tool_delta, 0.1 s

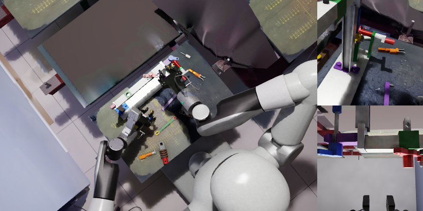R 24 1017 216, -49 50 71, -82 0 -57, 22. L -44 1213 68, 51 60 62, 84 -16 -52, 23. Camera 1302, 0 100 8, 100 0 0

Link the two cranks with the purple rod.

R479476491500498501498 L490506503500490506499
